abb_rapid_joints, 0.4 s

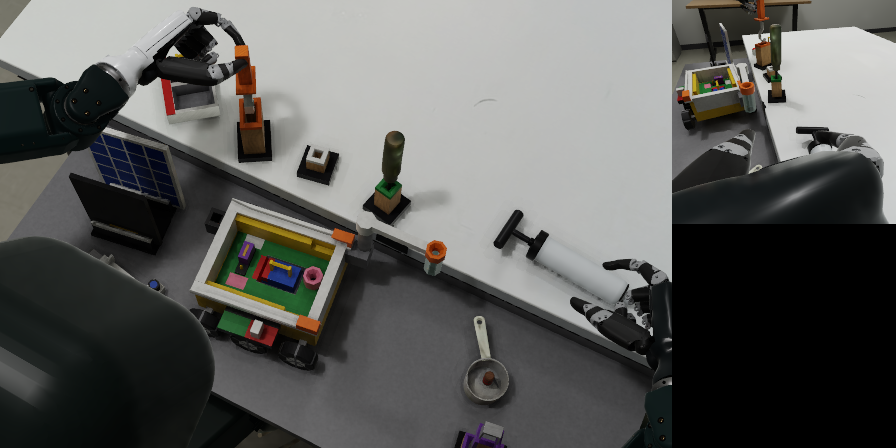R joints -36 -29 -17 21 -16 1 48, 542 -272 156, 22 93 -29, 97 -23 -1, 53, tips -23 90 169, -28 163 191, -35 84 132, -58 91 125, -76 101 110. L joints -63 58 -77 6 -64 6 35, 593 228 212, 53 -84 -8, 85 53 -2, 15, tips 35 86 176, 44 140 192, 45 88 133, 67 94 123, 84 103 107. Camera 14 -225 1214, 38 21 -90, 49 -87 0
T_ROB_R: MoveAbsJ [-35.6,-29.4,-17.0,21.5,-15.8,1.0,47.8], vmax, fine, tool0;
T_ROB_R: g_MoveTo 52.8;
T_ROB_R: Set_thumb [-23.3,90.1,169.4];
T_ROB_R: Set_index [-27.7,163.4,191.2];
T_ROB_R: Set_middle [-35.1,83.8,132.3];
T_ROB_R: Set_ring [-57.8,91.2,124.8];
T_ROB_R: Set_little [-75.9,100.6,110.0];
T_ROB_L: MoveAbsJ [-63.3,57.7,-76.6,6.1,-64.3,5.9,34.5], vmax, fine, tool0;
T_ROB_L: g_MoveTo 15.5;
T_ROB_L: Set_thumb [35.4,86.2,175.7];
T_ROB_L: Set_index [43.8,140.3,192.2];
T_ROB_L: Set_middle [45.0,87.6,132.9];
T_ROB_L: Set_ring [67.1,94.2,122.7];
T_ROB_L: Set_little [84.4,103.1,107.1];

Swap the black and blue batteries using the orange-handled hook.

T_ROB_R: g_MoveTo 57.6;
T_ROB_R: Set_thumb [-23.4,90.4,169.4];
T_ROB_R: Set_index [-27.7,163.3,191.3];
T_ROB_L: MoveAbsJ [-60.5,55.1,-77.6,9.6,-61.6,2.5,35.1], vmax, fine, tool0;
T_ROB_L: g_MoveTo 0.0;
T_ROB_L: Set_thumb [35.3,86.0,175.8];
T_ROB_L: Set_index [43.8,140.0,192.1];
T_ROB_L: Set_middle [44.9,87.6,132.8];
